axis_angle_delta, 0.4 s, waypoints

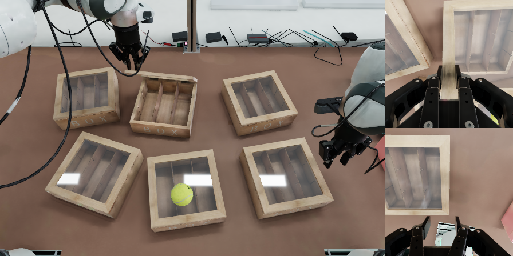R 284 -424 196, -31 -5 -95, 16 -99 0, 50. L 632 208 233, -12 5 -99, -17 -99 -3, 24. Camera -4 1 881, 51 0 -86, 0 -100 0

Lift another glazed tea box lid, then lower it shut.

right position: 14.7 1.9 -1.1; rotation: 0.20 -0.97 0.11 17.3; gripper: 5.5
left position: -4.0 0.8 -2.9; rotation: -0.16 -0.99 0.00 14.6; gripper: 0.0
